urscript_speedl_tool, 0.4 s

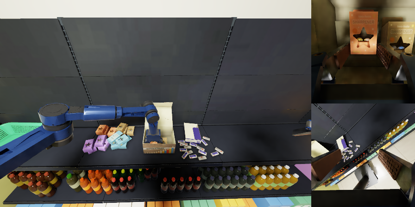R 507 295 233, 1 83 55, 78 34 -52, 75. L -15 640 482, 0 96 28, 100 0 0, 56. Base. Camera 668, 0 53 85, 100 0 0

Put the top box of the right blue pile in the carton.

speedl(in_tool([0.000, 0.000, 0.000, 0.00, 0.00, 0.00]), a=5) # right
rq_move(0) # right
speedl(in_tool([0.021, 0.004, -0.092, 0.00, -0.01, 0.00]), a=5) # left
rq_move(50) # left
set_base([0.000, 0.000, 0.000])
